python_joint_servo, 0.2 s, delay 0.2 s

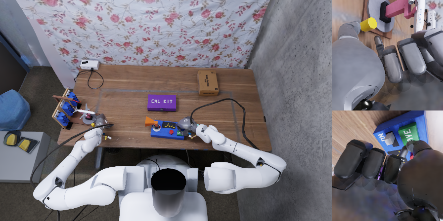R joints -44 -78 -47 -141 -31 -16 23, 383 -104 77, -1 0 -100, -93 -37 0, 1, tips -49 -158 223, -51 -165 224, -21 -142 134, -1 -145 130, 17 -145 120. L joints 93 66 -8 -117 90 -8 -23, 435 474 51, 26 83 -49, 94 -34 -8, 35, tips -78 145 216, -78 191 217, -35 150 115, -16 152 116, 7 158 114. Camera -142 16 1306, 49 -2 -87, 0 -100 2
right.servo_j([-0.760, -1.365, -0.825, -2.458, -0.548, -0.285, 0.400])
right.gripper.move(0.001)
right.move_thumb(-0.049, -0.158, 0.223)
right.move_index(-0.051, -0.165, 0.224)
right.move_middle(-0.021, -0.142, 0.134)
right.move_ring(-0.001, -0.145, 0.130)
right.move_little(0.017, -0.145, 0.120)
left.servo_j([1.619, 1.159, -0.145, -2.045, 1.577, -0.133, -0.409])
left.gripper.move(0.035)
left.move_thumb(-0.078, 0.145, 0.216)
left.move_index(-0.078, 0.191, 0.217)
left.move_middle(-0.035, 0.150, 0.115)
left.move_ring(-0.016, 0.152, 0.116)
left.move_little(0.007, 0.158, 0.114)

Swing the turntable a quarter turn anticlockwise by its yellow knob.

right.servo_j([-0.826, -1.344, -0.742, -2.451, -0.561, -0.268, 0.425])
right.gripper.move(0.000)
right.move_little(0.017, -0.146, 0.120)
left.servo_j([1.594, 1.161, -0.124, -1.991, 1.584, -0.134, -0.367])
left.gripper.move(0.038)
left.move_index(-0.078, 0.190, 0.217)
left.move_little(0.007, 0.158, 0.113)
